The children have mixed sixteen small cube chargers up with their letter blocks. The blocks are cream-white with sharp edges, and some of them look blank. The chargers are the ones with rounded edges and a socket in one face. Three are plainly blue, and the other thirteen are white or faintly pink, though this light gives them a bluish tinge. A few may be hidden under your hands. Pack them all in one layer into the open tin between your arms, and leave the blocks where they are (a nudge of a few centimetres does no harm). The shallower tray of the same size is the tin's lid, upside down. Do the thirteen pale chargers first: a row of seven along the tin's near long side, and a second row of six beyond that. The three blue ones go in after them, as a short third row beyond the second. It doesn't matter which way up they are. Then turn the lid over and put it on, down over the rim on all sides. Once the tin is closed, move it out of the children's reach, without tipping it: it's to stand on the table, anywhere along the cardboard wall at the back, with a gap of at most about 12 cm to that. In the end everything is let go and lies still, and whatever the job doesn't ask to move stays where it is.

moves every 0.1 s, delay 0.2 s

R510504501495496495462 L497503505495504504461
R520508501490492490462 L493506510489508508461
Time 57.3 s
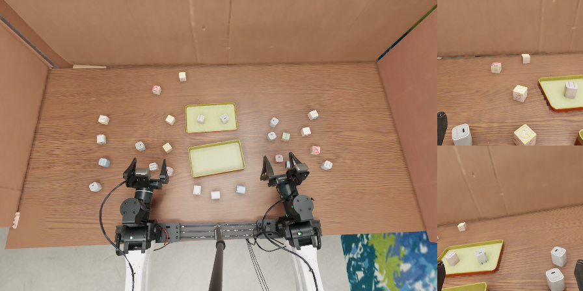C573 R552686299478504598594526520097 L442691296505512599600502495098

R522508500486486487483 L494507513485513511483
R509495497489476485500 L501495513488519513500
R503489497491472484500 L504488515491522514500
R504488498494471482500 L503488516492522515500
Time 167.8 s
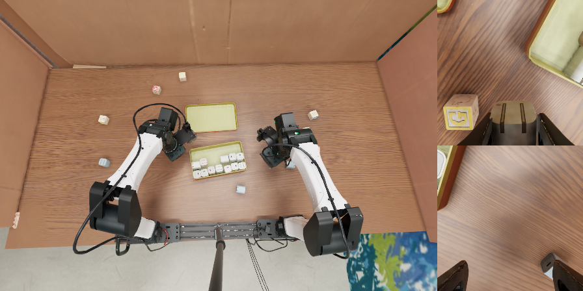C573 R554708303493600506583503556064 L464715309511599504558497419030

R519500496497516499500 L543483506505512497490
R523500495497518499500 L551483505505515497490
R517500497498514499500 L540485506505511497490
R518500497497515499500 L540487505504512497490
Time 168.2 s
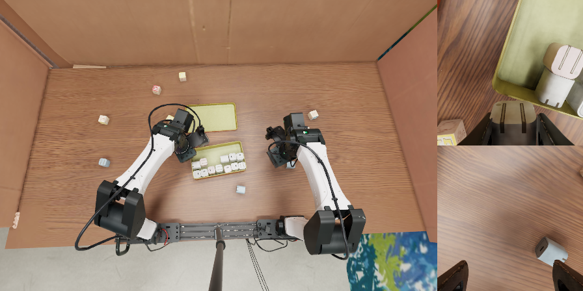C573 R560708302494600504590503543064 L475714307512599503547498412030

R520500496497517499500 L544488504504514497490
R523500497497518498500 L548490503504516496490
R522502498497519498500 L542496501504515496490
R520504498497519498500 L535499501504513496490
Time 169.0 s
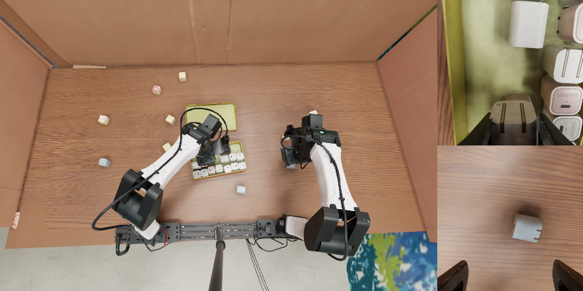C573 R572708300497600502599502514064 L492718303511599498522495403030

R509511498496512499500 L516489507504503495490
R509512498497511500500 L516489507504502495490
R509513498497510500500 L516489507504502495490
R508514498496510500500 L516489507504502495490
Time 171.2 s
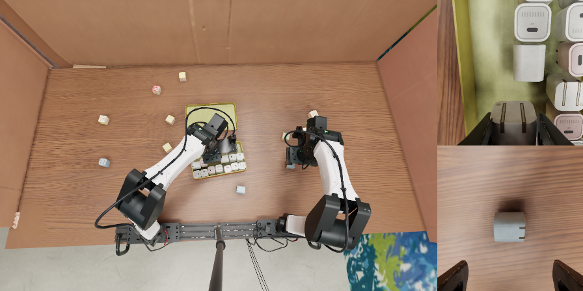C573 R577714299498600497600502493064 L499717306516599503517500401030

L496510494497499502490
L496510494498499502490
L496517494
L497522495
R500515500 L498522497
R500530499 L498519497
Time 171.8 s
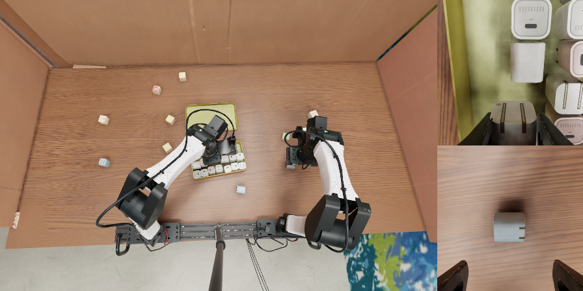C573 R577714299498600497600501493064 L498719305516599502517500401030

R500534495 L498514498
R499535492496500501500 L498512498
R499534495 L498512498
R499527496497500500500 L499511491
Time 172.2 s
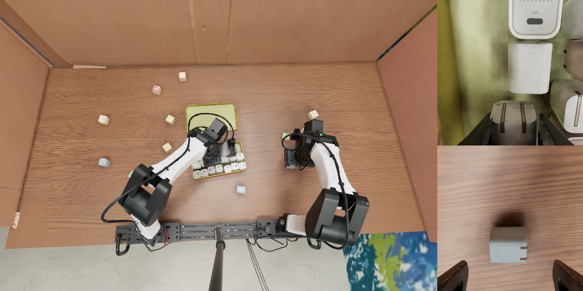C573 R577722300499600499600501493064 L498725305516599502517499402029

R499518496497500500500 L500510485
R499508498 L500506487
R499504498 L499500494
R499503498 L498498497
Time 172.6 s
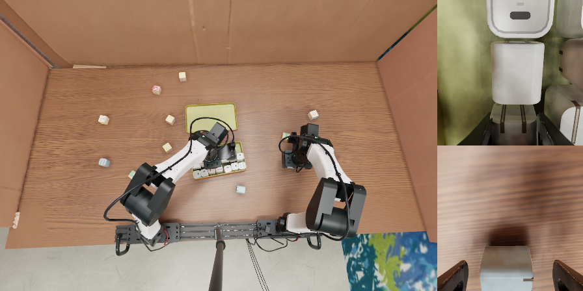C573 R578730299499600498600501492064 L499729302515599501517498401029

R499503498 L498498497
R499502498 L498498497
R499502498 L498498497
R499502498499500500462 L499498498500500500514
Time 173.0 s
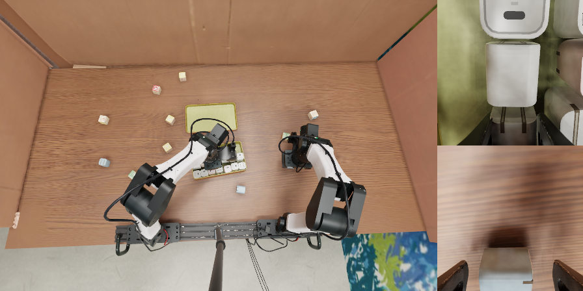C573 R578730299499600498600501492064 L499730302515599501518498402029

R499502498499500500462 L499498498500500500507
R499501499499500500483 L499497499
R499500500499500500493 L500496500
R499500500499500500493 L500496502
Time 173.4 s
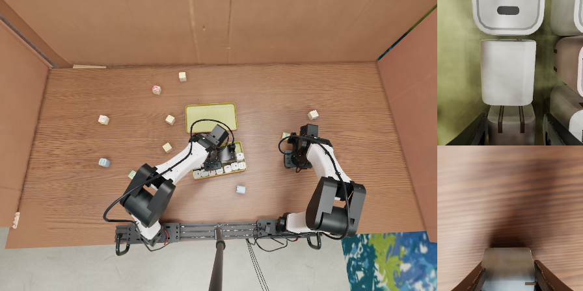C573 R578730299499600498600501492034 L499730301515599501518498402038

R499500500499500500493 L501496502
L500497501
L500497501
L500498501
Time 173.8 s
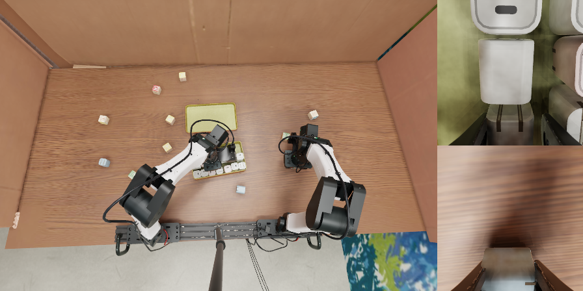C573 R578730299499600498600501492034 L499730301515599501518498402036

R501489503504500499490 L501488502502500498500
R501477506509500498490 L501477503504500497500
R502463508514500497490 L502465503507500495500
R502451509518500496490 L502459504508500493500
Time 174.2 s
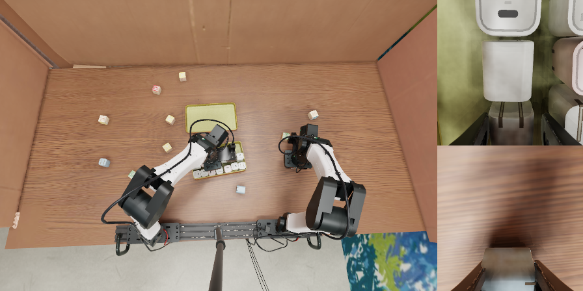C573 R578730299499600498600501492034 L499728301516599502518499402036

R485452509512497497490 L486460503505493496523
R469456509505495499490 L470464502500485500523
R459467516503495500490 L460478505498482501511
R459475521505497500490 L457488511499482501500
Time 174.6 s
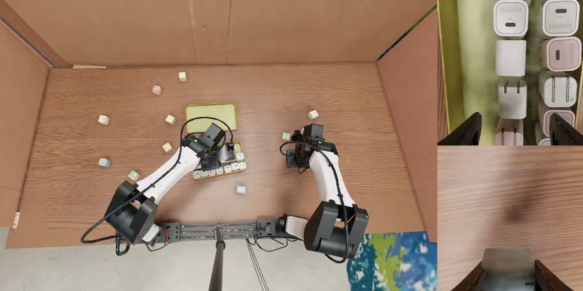C573 R576719299502600507600499494034 L497715300520598508520504402053

R459484518504499500490 L455496509499484501500
R471489512 L466502503498489502500
R470489512502501500490 L466503502497490502500
R467488513502500500490 L462503502497489502500
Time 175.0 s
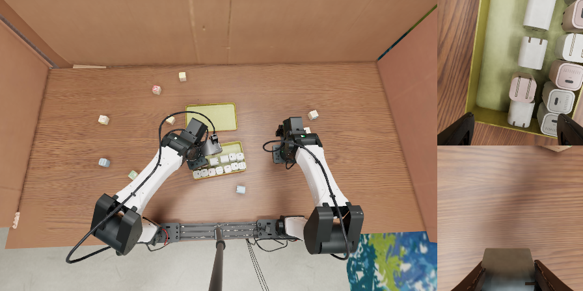C573 R562714303501600507600499501034 L484709301518598510537503407059

R459488516502498501490 L454502502497487502500
R470489513 L467501501498492501500
R469489512 L468501501498492501500
R465489512502500501490 L464502501497492502500
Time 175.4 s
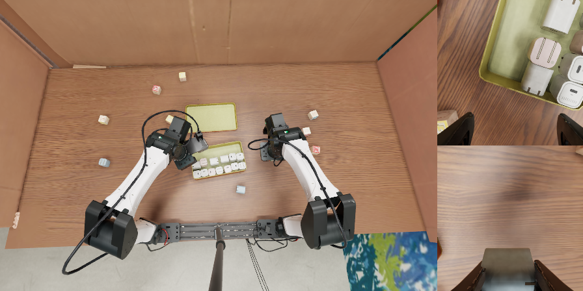C573 R552714305502600505600498503034 L473709302516598510548501412059

R457489514501498501490 L456503501497489502500
R468489512 L467502501498493501500
R468489512502499502490 L467502500498493501500
R464488512 L463502499497492501500
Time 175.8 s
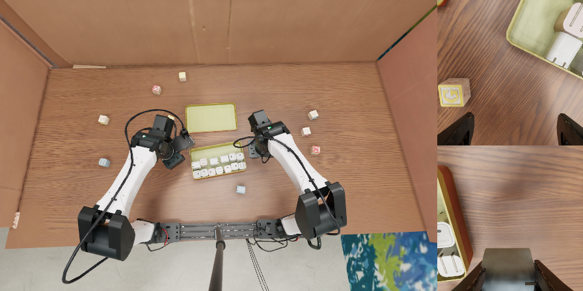C573 R540713307502600503600498505034 L460709303513599510560500420059

R455489514502498502490 L456502500497490502500
R466490510 L468502500498494501500
R466490510501499502490 L468501501498494501500
R463489510501498502490 L463501501497492501500
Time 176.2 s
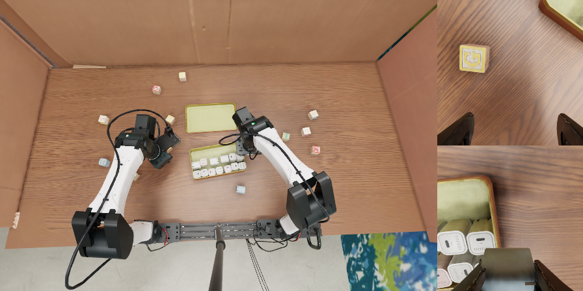C573 R529713310502600502600498508034 L449709303511599509569499427059

R454489513501497503490 L456500502497490502500
R464490509501498503490 L467500505499494502500
R464491508501498503490 L466499508499494502500
R461492507500498503490 L461500507498492502500
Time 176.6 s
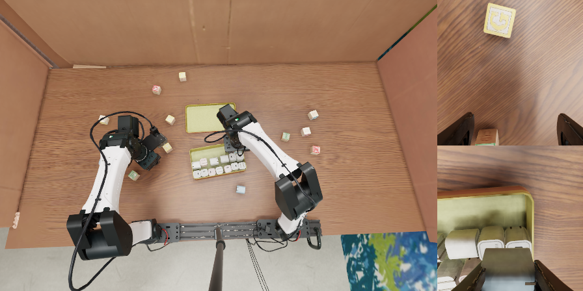C573 R519713312503600500599497511034 L438709301509599507576497436059

R452494508499496504490 L453501508497490502500
R463494505500497504490 L465502506497493502500
R471499501500498504490 L465502506497493502500
R476503498500498504490 L461502506497492502500
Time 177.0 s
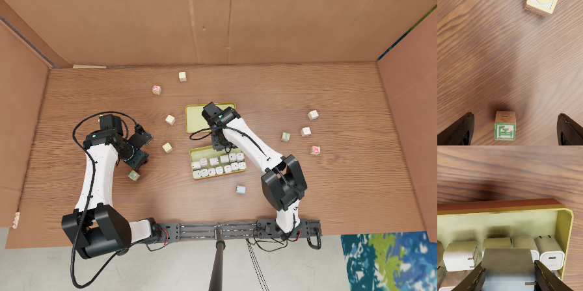C573 R509713314504600498599496513034 L428708302508599507582498443059

R473508498499498504490 L451502507497490502500
R477505498499498504490 L462503505497493502500
R482498501501499505490 L463502505497493502500
R486491503502499505490 L460502504497492501500
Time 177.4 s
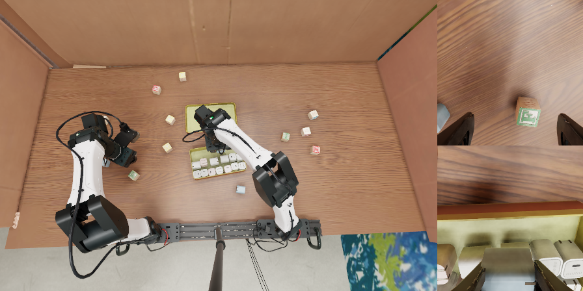C573 R503718313506600496599495515034 L415707302506600505589497454059

R487490503502499505490 L451502505496489502500
R487490503502499505490 L462504504497492502500
R488491502502499505490 L462506503497492502500
R491492501502499504490 L462507502496491501500
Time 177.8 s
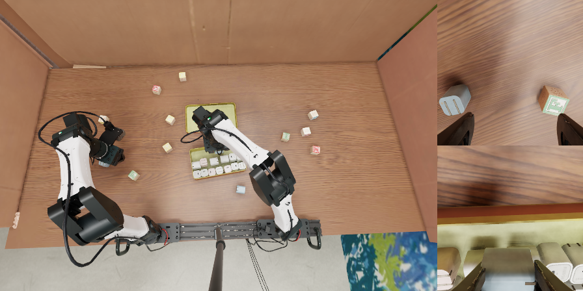C573 R502719313505600495599496515034 L405707303505600504593497463059

R494494500501499503490 L459507502496490501500
R496494501 L464508501496491501500
R498495502 L474507502497494501500
R499496501 L479510500497494501500
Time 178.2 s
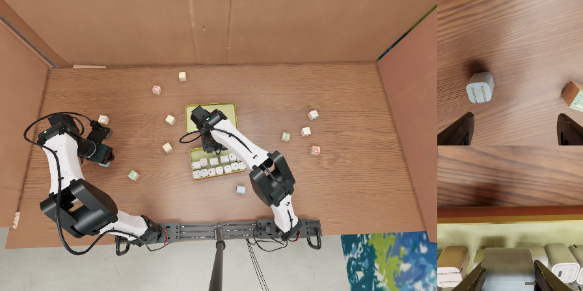C573 R500718313503600496599498516034 L393707303503600502596498473059

R500496501 L482513499497494501500
R500497500 L482515498497494501500
R500497501 L483515498497494501500
R500497501 L484515499498495501500
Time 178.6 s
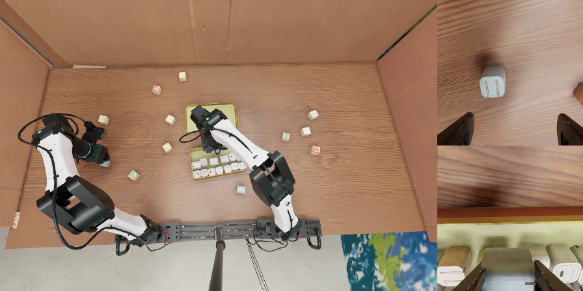C573 R499717313502600496599499516034 L389708303502600500598498478059

R500497500 L484516499498495500500
R500497500 L485516498497495500500
R500497500 L486518498497495500500
R500498500 L488515499498496500500
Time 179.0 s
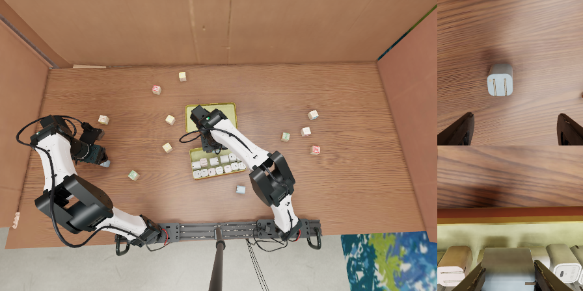C573 R499717313502600496599499516034 L386710302502600500598498482059

L490513499498497500500
L492512498497498499500
L492512499497498499500
L492512499498498500500
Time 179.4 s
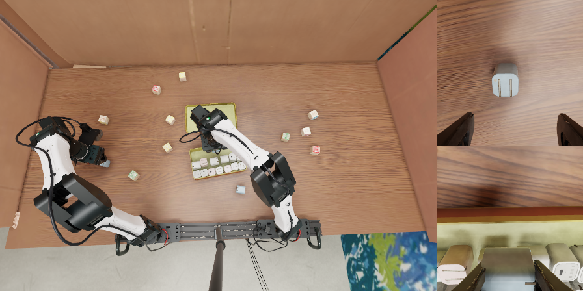C573 R499717313501600497599499516034 L385711302501600500599499484059

L492511499
L493508499
L496505499
L498502501
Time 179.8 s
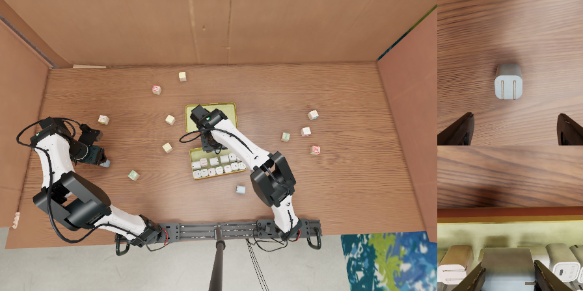C573 R499717313501600497599499516034 L384713302501600498599498485059

hold
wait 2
R497507497
R494514495500498500490
R496514493
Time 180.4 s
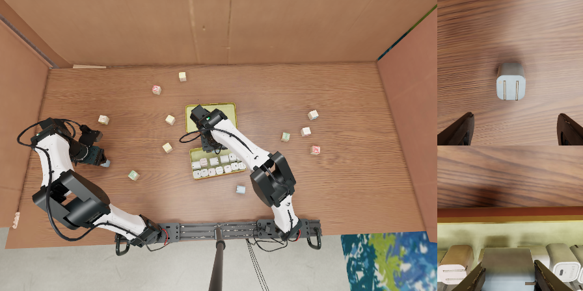C573 R499717314501600497599500516034 L383714301502600497599498486059

R502512492497499497490
R505509494497500497490
R505508496497501498490
R505508496497501498490
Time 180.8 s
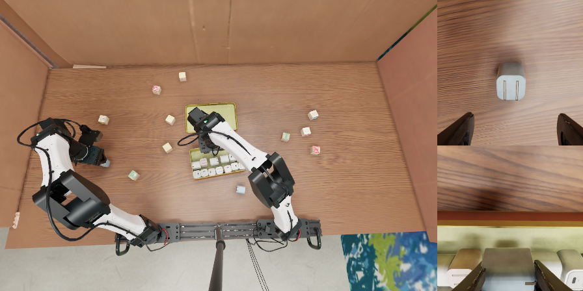C573 R496718313499600499598501518034 L383714301501600497599498486059

R505508496497501498490
R505515496498501498490 L499515500
R505522497498501498490 L499530498500499500500
R503519498 L503531493497499498500
R502519499 L508536487494499495500
R502522499 L506536489496499497500
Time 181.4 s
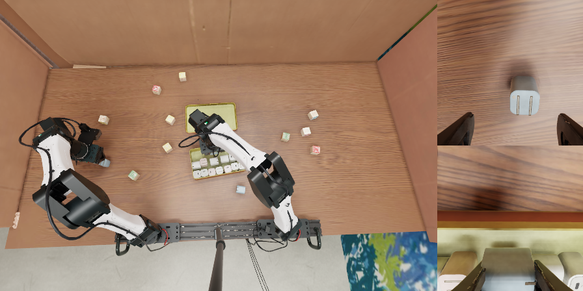C573 R497721312500600498598501518034 L381718304498600501599502486059

R502523498 L505531490497499497500
R503523497497500498490 L507525489496499497500
R505521495497500498490 L505515490497499497500
R507520491497501497490 L506510490497499497500
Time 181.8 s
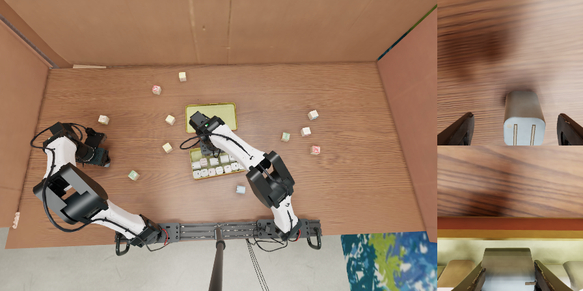C573 R497724313499600499598501518034 L381727304499600500599501486059

R506516492497501497490 L506508490497500497500
R503511496 L506508490497500497500
R500507499 L506508490497500497500
R500507499 L506508490497500498500
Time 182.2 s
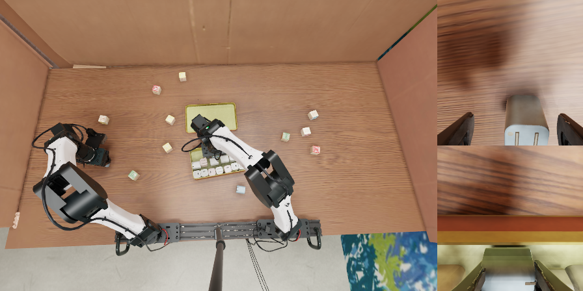C573 R498728311500600497598500518034 L381728304499600500599501487059

R500507499499500499514 L506506492497500498462
R500507499499500499507 L504503496498500499462
R500507498 L501501498499500500483
R501507498 L501501498500500500493
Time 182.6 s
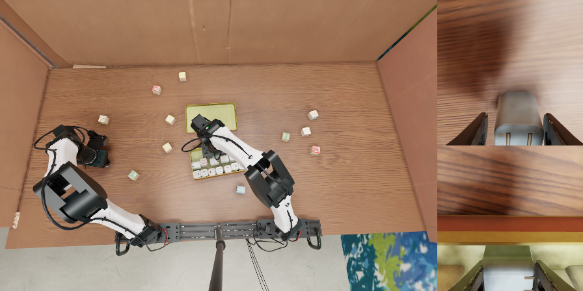C573 R498728311500600498598500518040 L382729302501600498599499487034

R501506498 L501501498500500500493
R501504498 L502501498499500499493
R501502499 L501501498
L501501499
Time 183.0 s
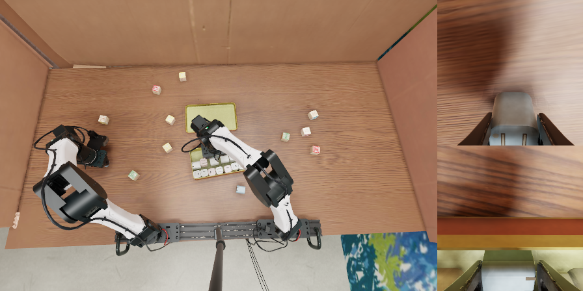C573 R498729311501600497598500518041 L382729302501600498599499487029

hold
R500489501502501502500 L500489500502500502490
R499477501504501503500 L499478501504500504490
R499462501506501506500 L499463501507500506490
R499448502509500508500 L497449503510500508490
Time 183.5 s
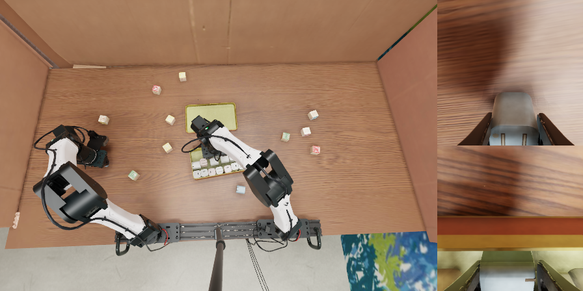C573 R498730310501600496598499518041 L382729302501600498599498487029

R508441490507504506523 L512443507509498507490
R519444476503509503524 L529446509506496505490
R526461468501511501511 L539461511504495503490
R525475467501511501500 L544474514504495503490
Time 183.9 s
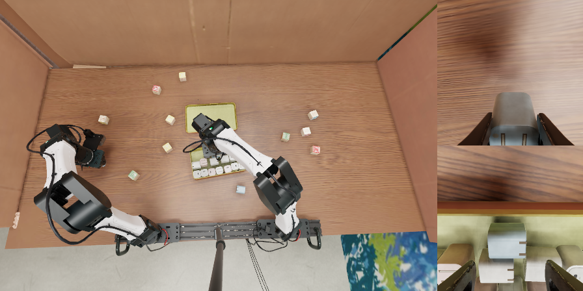C573 R500718309497600501599503516058 L385719300498600501599502488029

R526483466500510500500 L543482510504494502490
R519486476500507501500 L531486505503494502490
R519486477501507501500 L530485505503494502490
R522487473501507501500 L535485506503494502490
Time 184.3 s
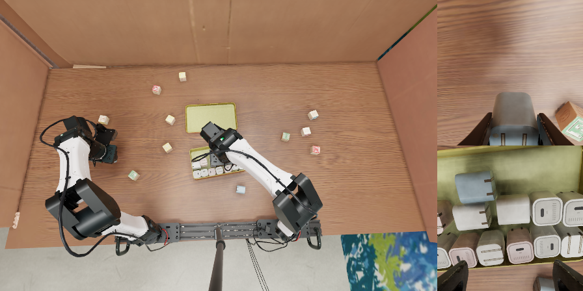C573 R508712298498600500600502506064 L399714304498600502599502490029

R526486468500508501500 L543485507503495501490
R518486477501506502500 L531485507504495502490
R517489476501507501500 L530485506504494501490
R520492471500508500500 L535485506503494501490
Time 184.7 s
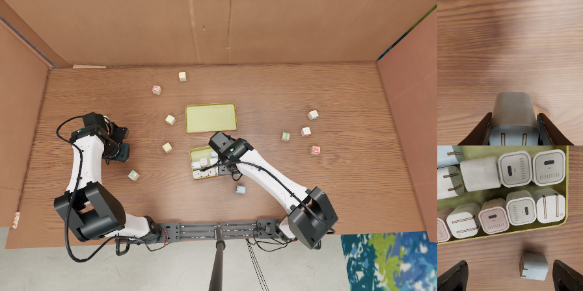C573 R516711289499600499600501500064 L410714305498600500600502493029

R524492466500509500500 L544485507503494501490
R518491476501508501500 L533486506504495501490
R510499481501507501500 L532486505504494501490
R505507483500507501500 L535486505504494501490
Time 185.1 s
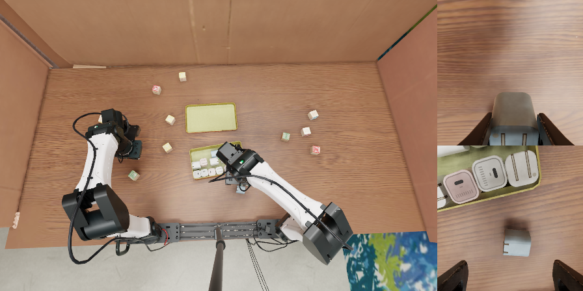C573 R522710280500600498600499493064 L422713306498600499600502496029

R504513480499507500500 L543486506504494500490
R501507488501506502500 L532486506504494500490
R500500494501505502500 L532486506504493500490
R500494500502503503500 L536485508505494500490
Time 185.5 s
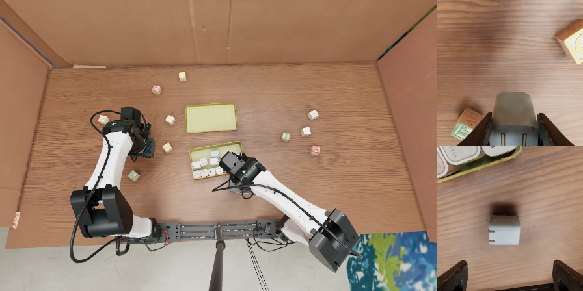C573 R525714273502600495599497487064 L433713307498600498600502499029

R499493501502502503500 L544485511505495500490
R499493501502501502500 L533485511505495500490
R499494501502501502500 L533485513505494499490
R499495501 L537487513504494499490
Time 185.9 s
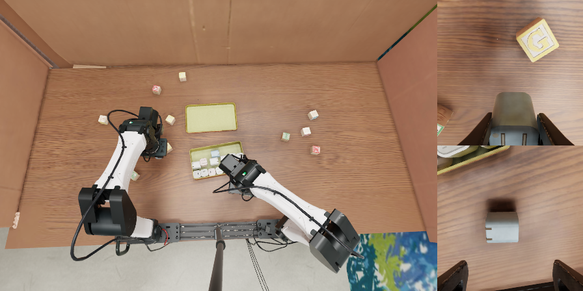C573 R525715272502600495599497484064 L445713307498600497600502502029

R500496501 L545488513503494499490
R500498500 L535488512503495499490
L535488511503494498490
L540488511504494498490
